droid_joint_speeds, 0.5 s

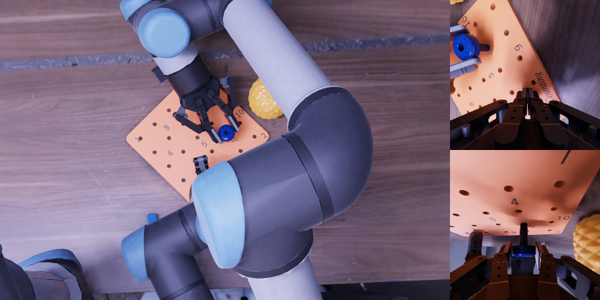R joints -160 -46 80 -67 -100 -7, 414 -2 52, -71 -44 -55, 53 -85 -1, 30. L joints -248 -88 150 -155 -68 12, 322 43 29, 36 9 -93, -92 -16 -37, 1. Camera 153 19 1257, 18 -2 -98, -9 -100 0

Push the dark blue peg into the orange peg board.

[0.00, -0.01, 0.00, 0.00, 0.00, 0.00, 1.00, 0.00, 0.00, 0.00, 0.00, 0.00, 0.00, 1.00]
